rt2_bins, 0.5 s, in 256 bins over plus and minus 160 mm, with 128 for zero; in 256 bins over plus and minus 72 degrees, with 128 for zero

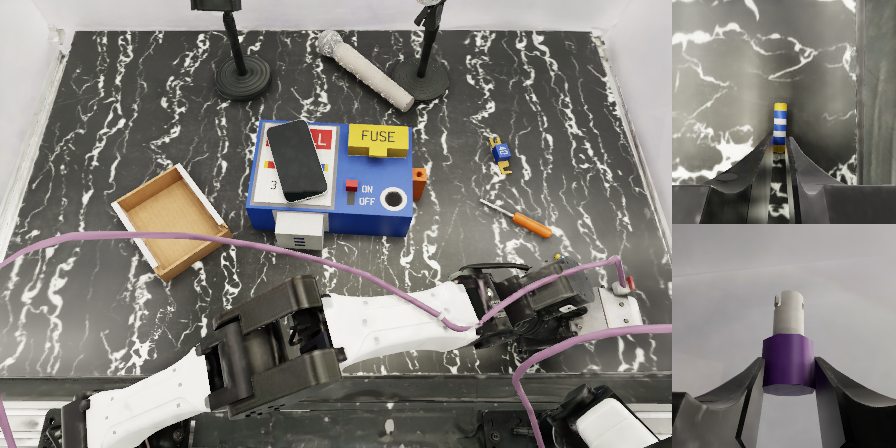R 301 -479 339, 97 18 15, -14 -7 99, 36. L 146 -321 20, 1 -77 -64, -100 0 0, 8. Camera -2 1 717, 42 0 -91, 0 -100 0

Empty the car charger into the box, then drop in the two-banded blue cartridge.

0 128 128 128 128 128 128 255 142 160 172 123 127 141 255
